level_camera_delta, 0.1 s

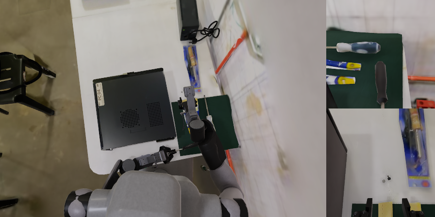R 113 1057 267, -9 72 68, 99 0 14, 42. L 54 1126 7, 83 49 27, 31 0 -95, 5. Camera 1154, 0 98 20, 100 0 0

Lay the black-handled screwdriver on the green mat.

R500500500500500500501 L511513503500500499495
